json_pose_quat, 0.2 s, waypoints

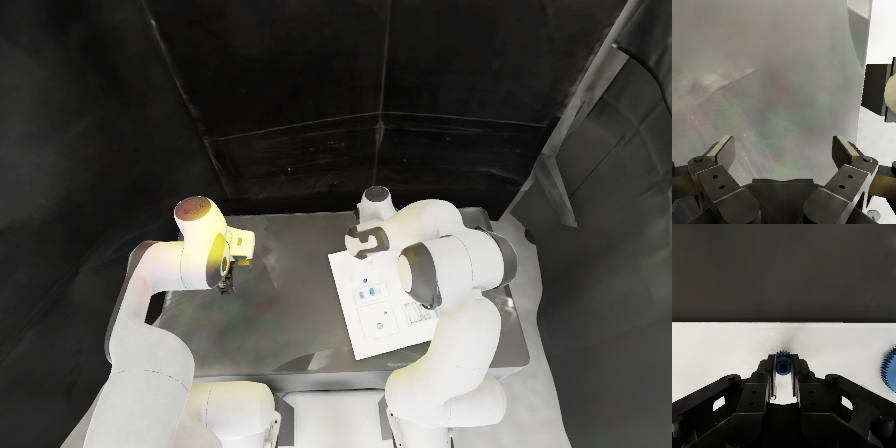R 522 -162 49, -1 -1 -100, 20 -98 1, 14. L 331 248 311, 1 2 -100, -100 3 -1, 85. Camera -85 -27 1222, 52 -1 -85, -5 -100 -2
{"right": {"position": [0.522, -0.162, 0.049], "rotation": [0.005, 0.995, 0.101, -0.007], "gripper": 0.014}, "left": {"position": [0.331, 0.248, 0.311], "rotation": [0.010, -0.698, 0.716, 0.003], "gripper": 0.085}}

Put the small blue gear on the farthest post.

{"right": {"position": [0.521, -0.164, 0.037], "rotation": [0.002, 0.995, 0.100, -0.004], "gripper": 0.000}}
